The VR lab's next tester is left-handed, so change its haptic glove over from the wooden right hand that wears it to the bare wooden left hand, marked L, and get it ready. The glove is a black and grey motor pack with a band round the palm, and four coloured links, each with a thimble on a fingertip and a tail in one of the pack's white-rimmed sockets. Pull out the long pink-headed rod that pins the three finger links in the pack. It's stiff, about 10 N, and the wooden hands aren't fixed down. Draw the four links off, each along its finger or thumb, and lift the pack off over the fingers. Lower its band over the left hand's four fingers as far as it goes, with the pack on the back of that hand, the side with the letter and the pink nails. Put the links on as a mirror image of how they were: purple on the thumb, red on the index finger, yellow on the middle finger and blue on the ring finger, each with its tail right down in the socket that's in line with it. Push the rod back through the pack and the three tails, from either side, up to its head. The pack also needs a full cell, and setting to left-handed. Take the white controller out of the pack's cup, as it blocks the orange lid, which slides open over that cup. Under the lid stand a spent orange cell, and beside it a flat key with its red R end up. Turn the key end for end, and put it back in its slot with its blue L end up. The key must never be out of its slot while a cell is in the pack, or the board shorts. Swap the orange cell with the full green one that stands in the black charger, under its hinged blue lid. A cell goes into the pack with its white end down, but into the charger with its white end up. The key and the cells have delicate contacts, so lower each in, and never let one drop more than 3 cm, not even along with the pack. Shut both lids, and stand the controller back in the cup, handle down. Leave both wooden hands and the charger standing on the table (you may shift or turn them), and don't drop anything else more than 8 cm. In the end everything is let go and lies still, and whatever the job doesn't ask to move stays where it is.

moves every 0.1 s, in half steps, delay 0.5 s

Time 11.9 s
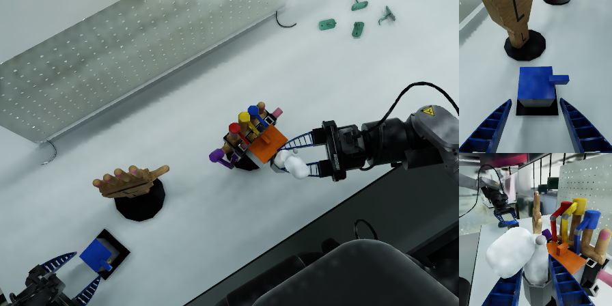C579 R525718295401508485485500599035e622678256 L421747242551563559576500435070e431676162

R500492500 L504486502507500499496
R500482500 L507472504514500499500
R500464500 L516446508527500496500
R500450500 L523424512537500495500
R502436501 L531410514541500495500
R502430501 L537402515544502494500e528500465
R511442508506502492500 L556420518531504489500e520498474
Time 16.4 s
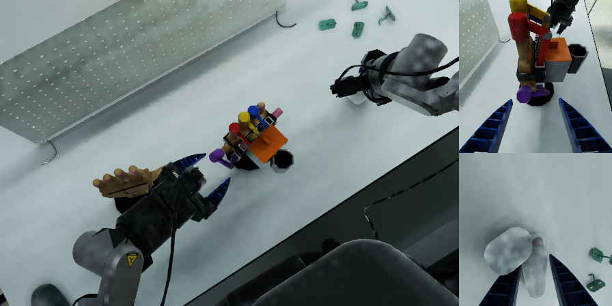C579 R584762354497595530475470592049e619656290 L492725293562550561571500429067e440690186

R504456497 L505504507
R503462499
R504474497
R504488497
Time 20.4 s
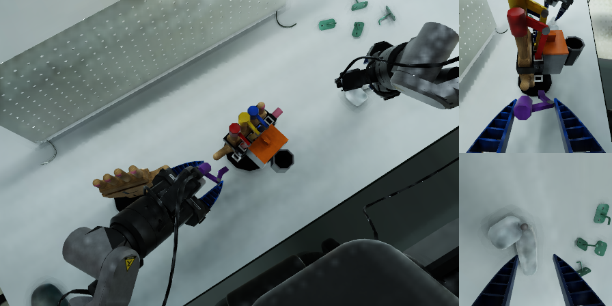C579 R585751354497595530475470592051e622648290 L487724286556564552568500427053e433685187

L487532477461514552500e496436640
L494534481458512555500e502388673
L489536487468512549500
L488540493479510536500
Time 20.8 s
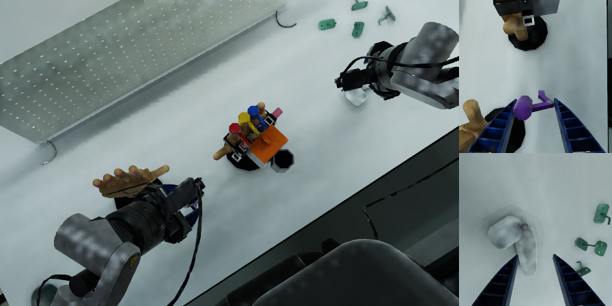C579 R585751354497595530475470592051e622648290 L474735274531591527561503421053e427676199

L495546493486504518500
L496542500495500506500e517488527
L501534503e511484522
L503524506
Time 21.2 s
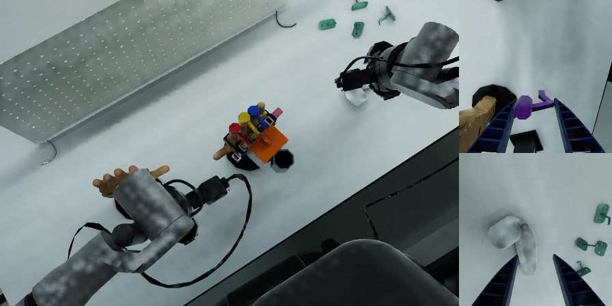C579 R585751354497595530475470592051e622648290 L473742269498600499553501415053e429666222

L512522511
L513524509
L513526509e524486528
L514528507e524482531
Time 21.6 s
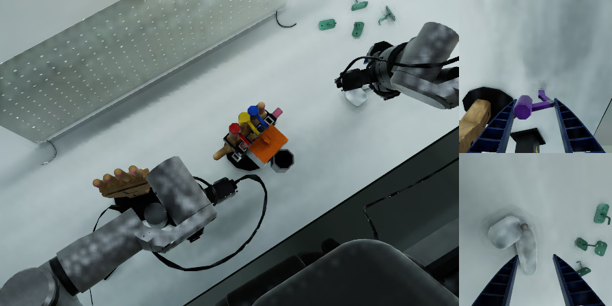C579 R585751354497595530475470592051e622648290 L473751268490599493553499415053e435662232

L507524508
L507524508
L506520505
L504516502e512488515
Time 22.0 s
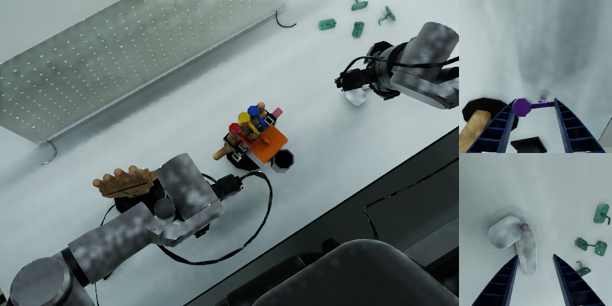C579 R585751354497595530475470592051e622648290 L477755271491599493553499415053e438662235

L502508501e509484514
L496500503
hold
hold
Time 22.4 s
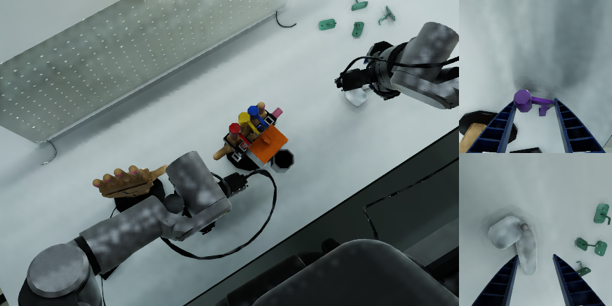C579 R585751354497595530475470592051e622648290 L479760272490599493552500415053e442661239

hold
R486492493496496503494 L500498500499500502515
R473484486492490507494 L498500499499500502515
R446464478487478516488 L500494500500500500509
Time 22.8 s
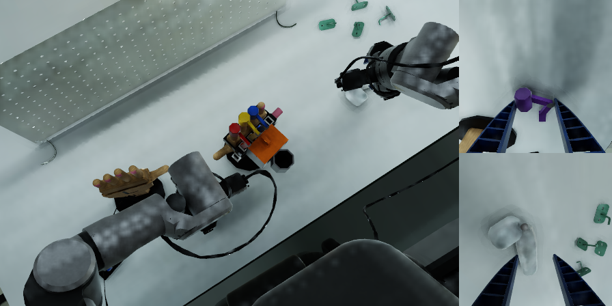C579 R585751354497595530475470592051e622648290 L479761272490599493552499415053e443660240

R425448472483470523488 L498488499
R408438465484468526488 L501468503503500499500e488464510
R402438458484468526491 L502452505505500498500e484450509
R396440452482468525494 L507430522519502494500
R396442452483470523500 L514418530532500487500
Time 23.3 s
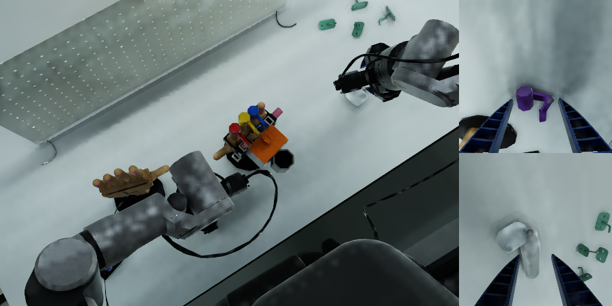C579 R579748350489597522469475592043e622645291 L479760272489599493552499415067e443659241

R390442451484468526500 L525412552544498476500
R389442448482466529500 L531412566549494467500
R397446455481470528500 L536420578542488454500
R406452460482474526500e458544521 L539428581535486446500
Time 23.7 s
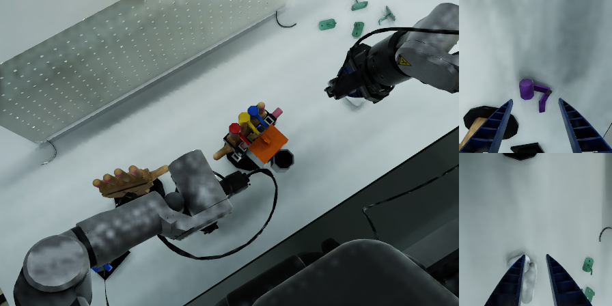C579 R560736340469595504452481586029e622642293 L480751274492600499553503415067e439652240

R431464473487480520500 L539440572526486446500
R452474484493486514500 L545450560520488449500e480542456
R476488494496494507500 L536466539512490464500e493542471
R489496499 L527480521507494474500
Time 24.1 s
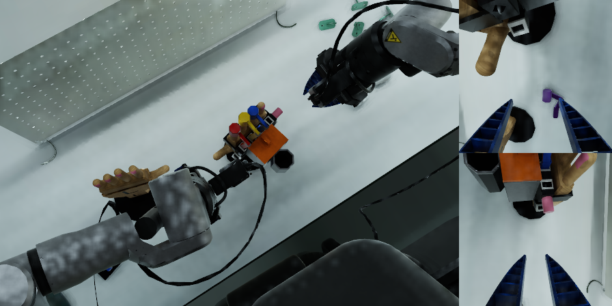C579 R539725328453586482436482575028e617646296 L487734287515594530559516421067e428646232

Re500488504 L514490507502498488500
Re500488504 L502500501
L500500500
hold
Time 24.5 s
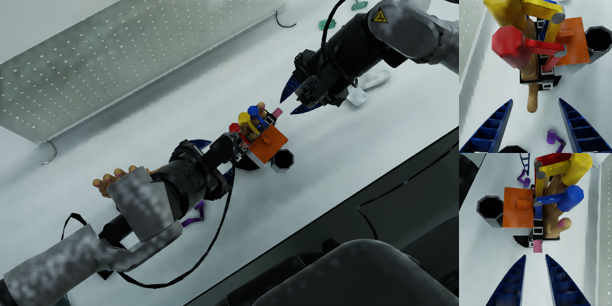C579 R529719324447580470431480569028e612651299 L496723300541578547570506428067e422650223

hold
L503506504
L505510507
L512520511
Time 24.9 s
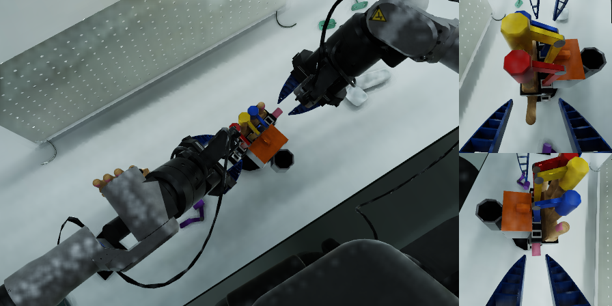C579 R529719323447579470431480569028e611650299 L498722301545575548570503429067e422652222

L516526513
L517526511500498500500
L514524512
L510518507
L504512505
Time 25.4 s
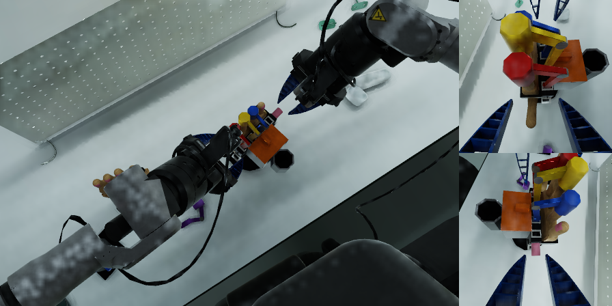C579 R529719324447579470431480569028e611650299 L499723303545575548571503429067e424654223

L502506501
L501502498
L500502500
hold
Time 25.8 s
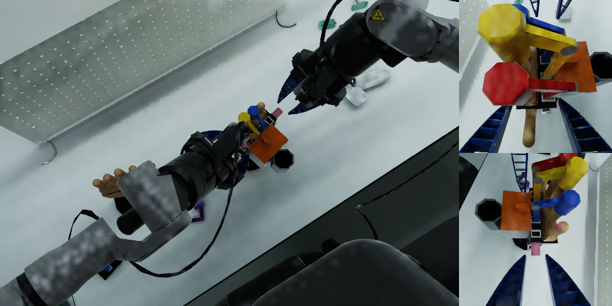C579 R529719324447579470431480569028e611650299 L502728305545575548571503430067e427657226

L501500498500500500492
L501500498500500500492
L501500498500500500484
L501500498500500500484
L501500498500500500484
L501500498500500500484
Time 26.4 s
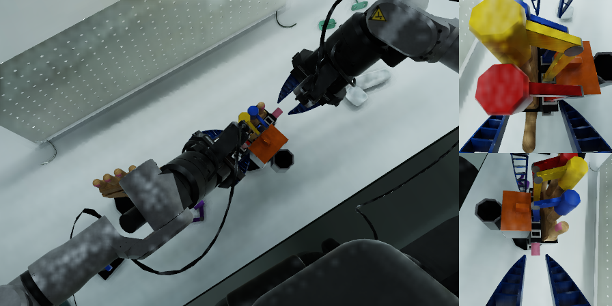C579 R529719324447579470431480569028e611650299 L502728306544575548571503430064e427658226

L501500498500500500492
L500500500500500500492
L500500500500500500492
hold
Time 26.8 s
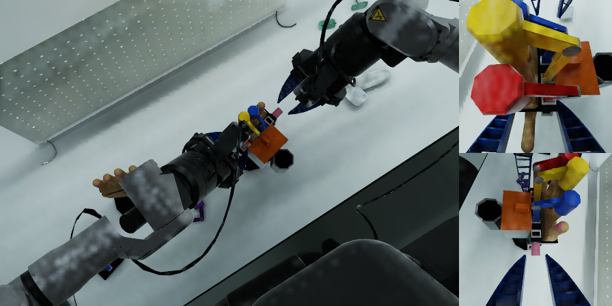C579 R529719324447579470431480569028e611650299 L502728305544575549571503430053e427658226

hold
hold
R498506499
R495514497503500499500
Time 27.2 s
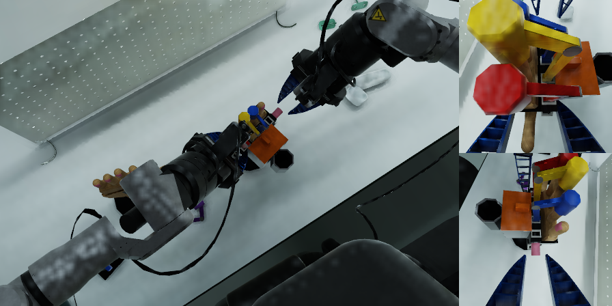C579 R529719324447579470431480569028e611650299 L502728305544575549571503430053e427658226

R489522494
R485528490501500498500
R485530490
R483524489
R489514492
R494508495
R496504498
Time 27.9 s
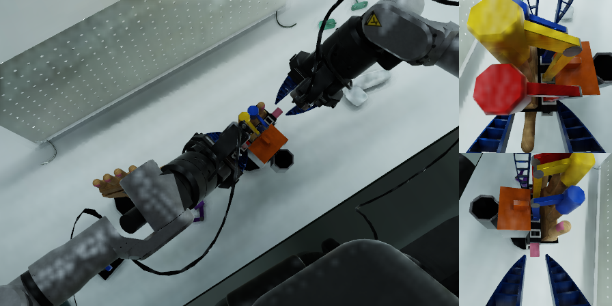C579 R527724324448581472431479569028e610651299 L502728305544575549571503430053e427658226

hold
hold
hold
R498500499500500500472
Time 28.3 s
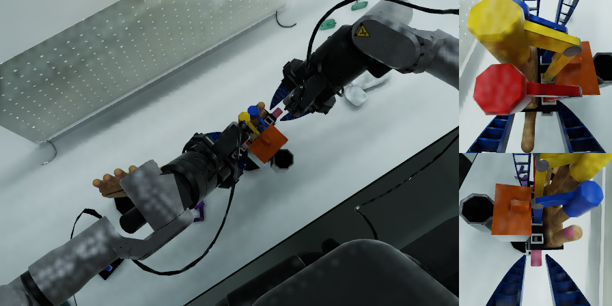C579 R525727322448581472431479569028e609654299 L502728305544575549571503430053e427658226

R498500499500500500472
R498500499500500500485
R498500499500500500485
R498500499500500500485
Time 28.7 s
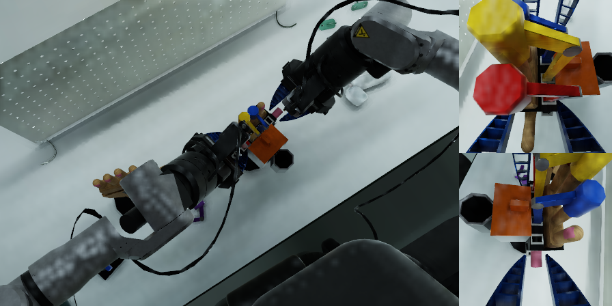C579 R525727322448581472431479569028e609654299 L502728305544575549571503430053e427658226

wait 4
R504500505
R511500510
R515500515
R518500521505502496490
R518502521505504494490
R521502525505502494490
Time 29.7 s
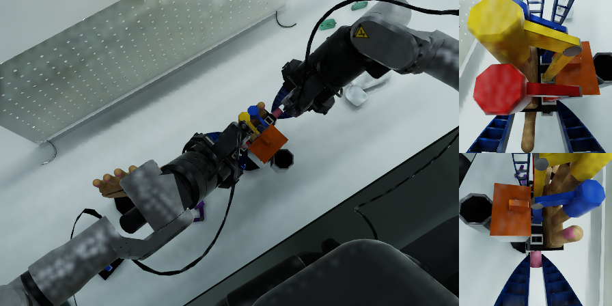C579 R525727322448581472431479569015e609654299 L502728305544575549571503430053e427658226

R521502525
R523502526
R523502526
R524502526
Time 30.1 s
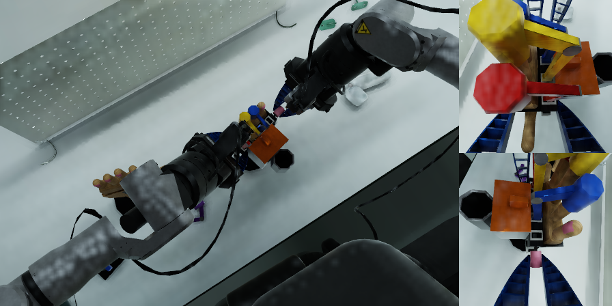C579 R527727324449581473431479569015e609654300 L502728305544575549571503430053e427658226

R524502526
R523502526
R523502526e504482505
R521502525e504482505
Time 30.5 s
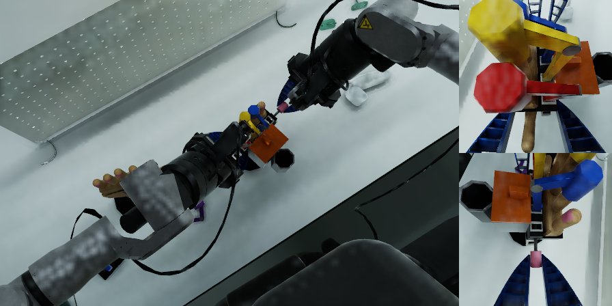C579 R529727327449582473430479568015e608653300 L502728305544575549571503430053e427658226

R524500526505504496490
R523500526504504497490
R523500526
R521502525504502497490 L498502499
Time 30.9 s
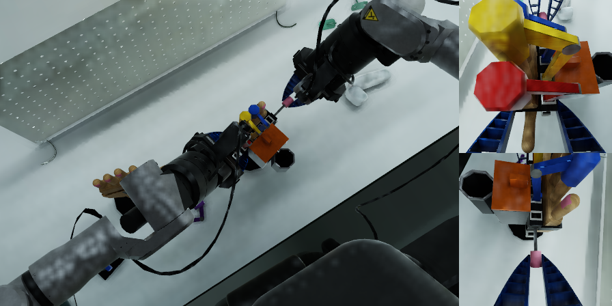C579 R531728329449582473430479568015e608652300 L502728306545575549571503430053e427658226

R518500521
R518500518
R518500518
R514500516
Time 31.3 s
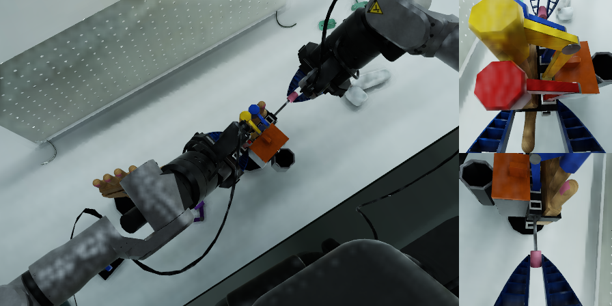C579 R535728333450583474431479569015e608651301 L502728306545575549571503430053e427658226

R512500515
R510500515e494488508
R506500510e496486507
R509502514
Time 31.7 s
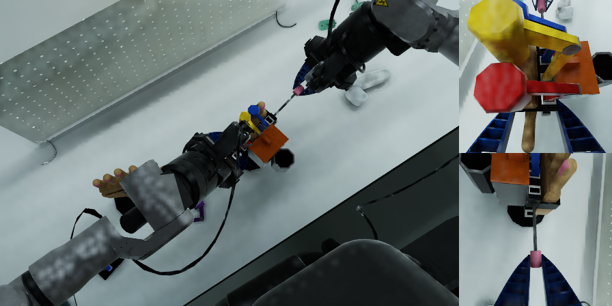C579 R538728337451584476431479569015e608650301 L502728305544575549571503430053e427658226

R512502515
R510502512
R506500510
R504500509
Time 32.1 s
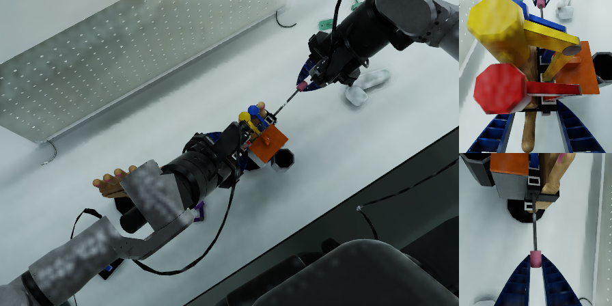C579 R539729339450583475430479569015e607650302 L502728305544575549571503430053e427658226

R506502510
R507502508
R505502507e495488506
R505502507e494486508
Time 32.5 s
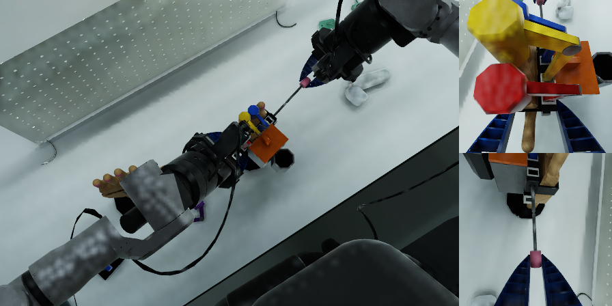C579 R541729341451584476430479569015e606649303 L502728305544575549571503430053e427658226

R508502511
R508502511
R503502506
R503502504
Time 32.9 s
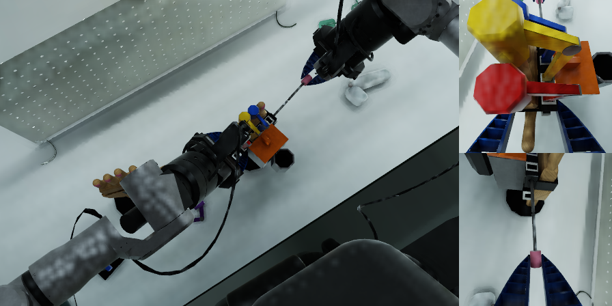C579 R542730342450583475431479569015e604649304 L502728305544575549571503430053e427658226

R502502505
R503502506
R503502506501498498490
R503504506
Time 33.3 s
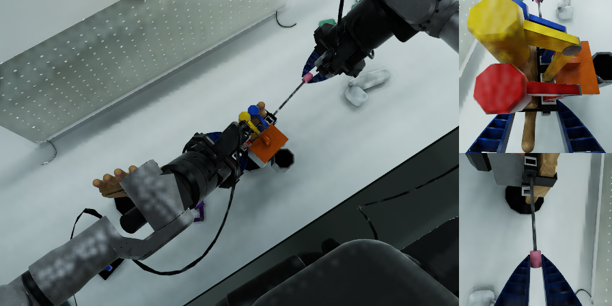C579 R543730344451583476431479569015e603648305 L502728305544575549571503430053e427658226

R501504507501502498490
R503504504e501488503
Re501488503
R506498501
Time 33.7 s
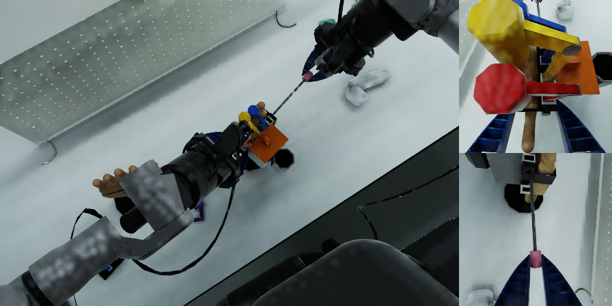C579 R543731345451584476430479569015e602649305 L502728305544575549571503430053e427658226

R504498502
hold
hold
hold
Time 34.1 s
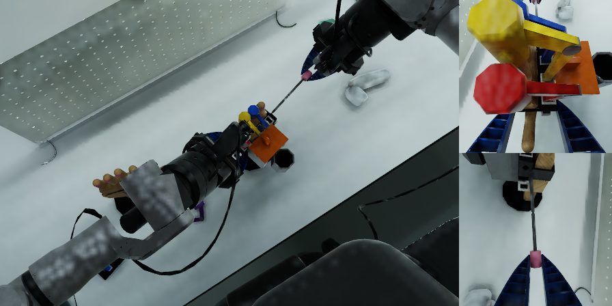C579 R543732346452584477431479569015e601648306 L502728305544575549571503430053e427658226

hold
R506498505
R509498509
R509502509501512498490
R507506508499524497490
R506516497497542494490 L496500503500506500490
R499522488494556490490 L492500507500510500490
R494534468491562491490 L482500513497514501490
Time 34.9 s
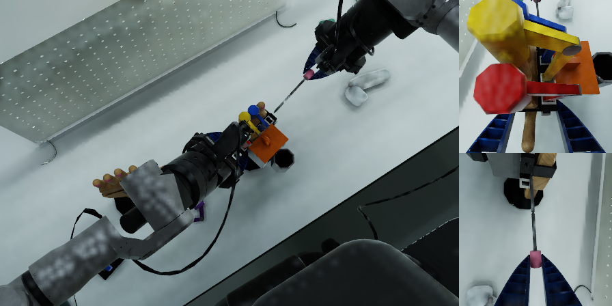C579 R545732347452585477431479569015e602647305 L502728305544575549571503430053e427658226

R487544461490566493490 L474498520499518502490
R482558448486566497490 L468498526499520502490
R478560448486560501490 L467498528500520500490
R487542459490534502490 L478498520500510500490
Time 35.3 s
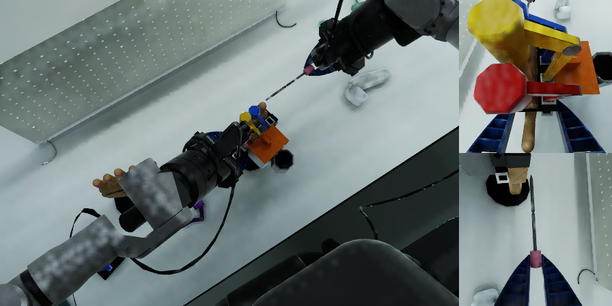C579 R544734348450586491455483588015e608645303 L502728306547575547568503427053e427656227

R485546467490528502490 L482496518500508500490
R481562472490538502490 L484496518500516500490
R481566467490526502490 L484496518500512500490
R487556477495510502490 L487496516501506498490
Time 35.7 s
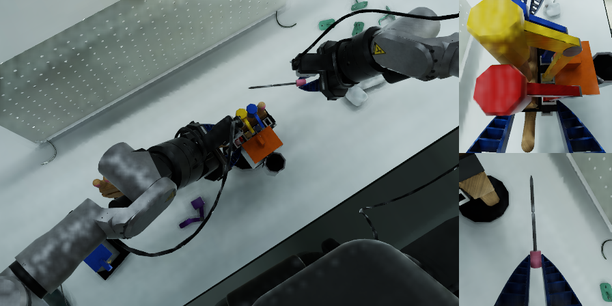C579 R540744342452587509504492600015e613643300 L498728309553576537554503416053e428653230

R497544492 L494496511
R501536494e496532491 L496496507
R501520498e498524490 L500496504
R501512498 L500496504
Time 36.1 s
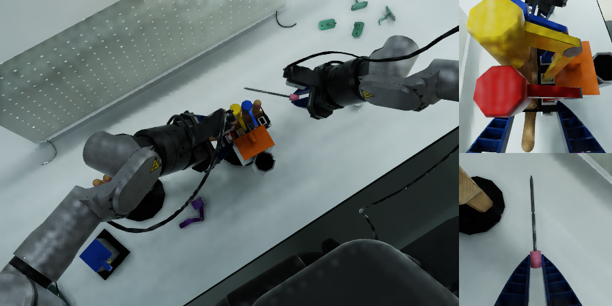C579 R537755337454588513525498597015e612647300 L495728312556576532546503411053e430654232

R499506497 L500496504
R499504497 L500496504
L500496504
L500496504
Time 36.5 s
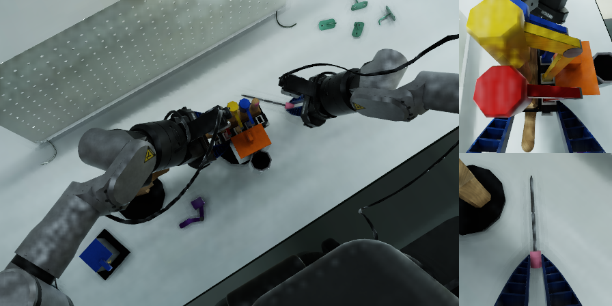C579 R537761336454588514527499596015e610653299 L494728312557576531545503411053e431655233

L500496504
L498496504
L498496504
L501496503
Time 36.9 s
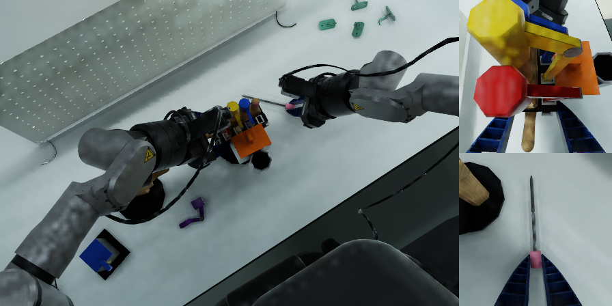C579 R537762336454588514527499596015e610654298 L494728313557576531545503411053e431655233

L501496503
L501496503
L501496503
L501496503
L501496503
R500500500500500500540 L499498502500500500514
R500500500500500500540 L499498502500500500513
R500500500500500500540 L500500500500500500509
R500500500500500500525 L500504496
R500500500500500500511 L498506495
L498506495
L498506495
L499506493
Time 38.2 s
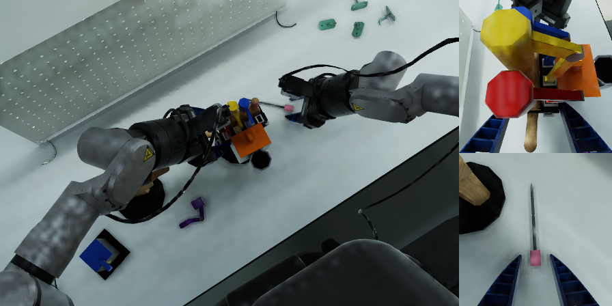C579 R537762336454588514527499596056e610654298 L494727314557575532546503411065e431655233

L499506493
R500496500 L497506492
R500494500 L497504492
R502476501 L490494488
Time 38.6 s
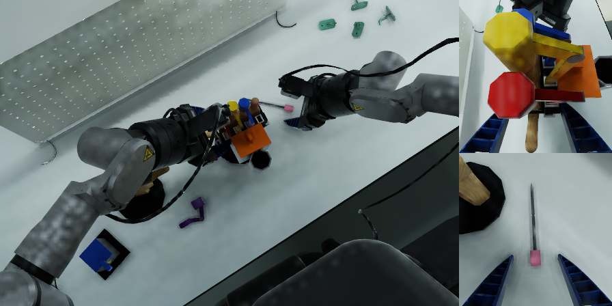C579 R537762336454588514527499596066e610654298 L494727314557575533546504411065e431655232

R505462503 L485486485
R497434501502486501500 L479478484
R492414494501474503500 L478476482
R482394491503460508500 L483482484
R475386482503446511500 L489488487
R465382484500450525500 L494496490
R458380485494456537500 L497502494
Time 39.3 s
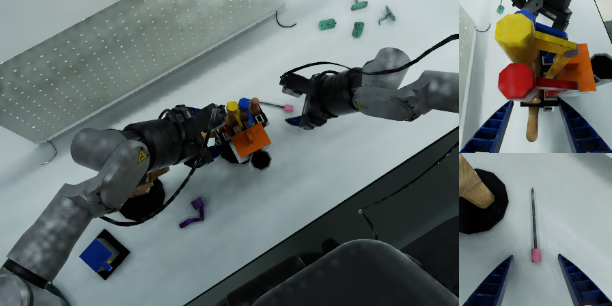C579 R537755334453588511523500597066e612649299 L492724312557575533546503411065e429653231

R460388486486468549500e506532489 L501506494
R448392486480474560500e490562493 L501506494
R449410480478478559500 L501506494
R449422480482478552500 L501506494
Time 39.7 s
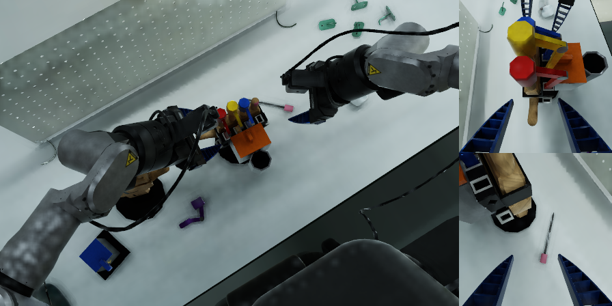C579 R531732329443582492487500599066e615642299 L489720311557575533546504411065e426651229

R460448481489482535500 L501506494
R468466488495486522500 L501504494
R485484494497492510500 L500504496
R494494499
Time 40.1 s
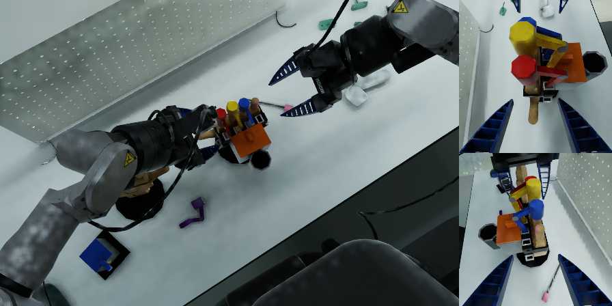C579 R521710325420551468464502593066e613648298 L489720311557575533546504411065e426651228

hold
hold
hold
R494506495
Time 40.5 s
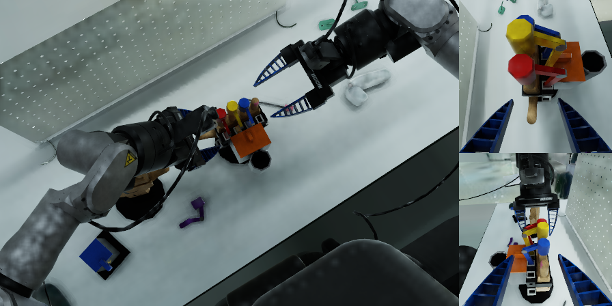C579 R515702321417534457454500589066e607656300 L489720310557576532546503411065e426651228

R490512493
R481526488
R475534482501502498500
R474532482
R478526482
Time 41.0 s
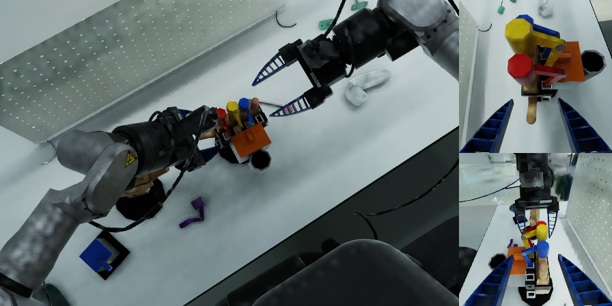C579 R515703321416534457454500589066e606657300 L489720310557576532546503411065e426651228

R483516489
R489508492
R495502497
hold
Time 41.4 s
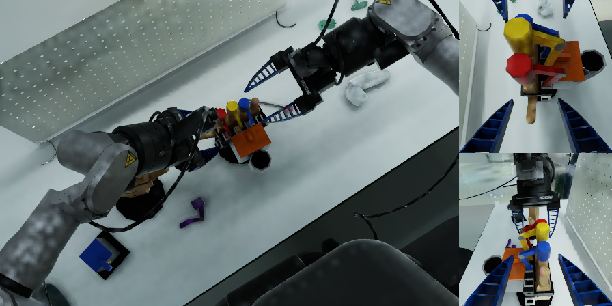C579 R510708319416535458455500589066e605659299 L489721310557576532546503411065e426651228

hold
hold
R500500500502500501495
R500500500500500500495
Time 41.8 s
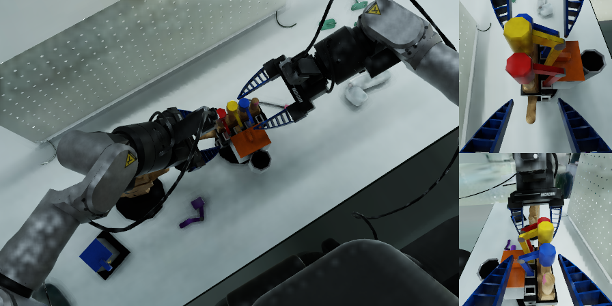C579 R508710317416535458455501589066e604661299 L489721310557576532546503411065e426651228

R500502500500500500493
R500502500500500500493
R500500500500500500493
R502500501500500500493
R502500501500500500493
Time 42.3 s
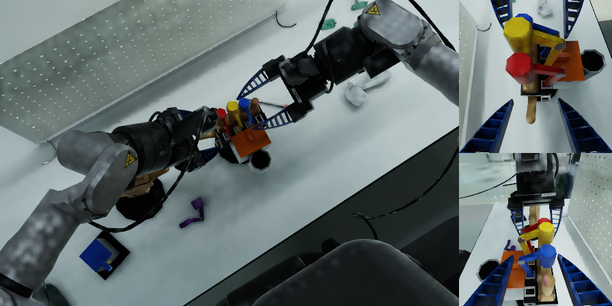C579 R508710317416535458455500589062e604661299 L489721310557576532546503411065e426651228

R500500500500500500493
R500500500500500500495
R500500500500500500495
R500500500500500500506
